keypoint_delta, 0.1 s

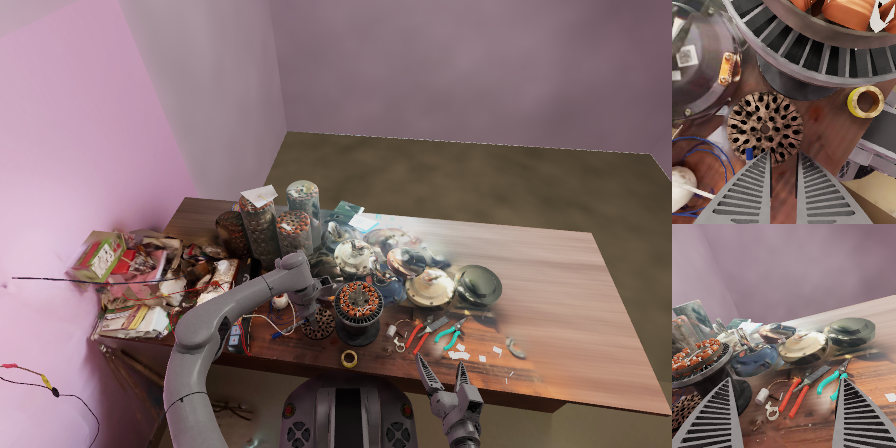R 271 1021 410, 0 35 94, 96 26 -10, 119. L -107 1130 595, 8 100 1, 41 -2 -91, 29. Camera 1221, -2 73 68, 100 2 0

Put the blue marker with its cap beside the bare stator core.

R500500500504501500496499500 L492494521495502497489501504
